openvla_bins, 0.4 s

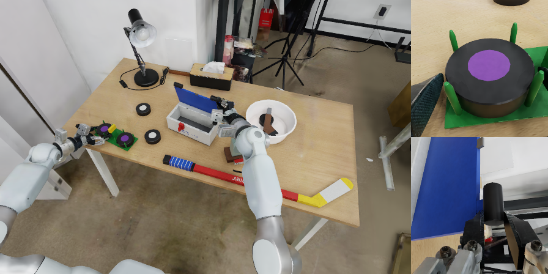R 54 -154 1034, -32 -59 74, 16 -81 -57, 20. L -490 -31 1202, 48 -35 81, 85 43 -32, 87. Camera 952, 0 -61 -79

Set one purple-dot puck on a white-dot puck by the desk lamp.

128 128 128 128 128 128 0 129 127 131 129 129 127 120
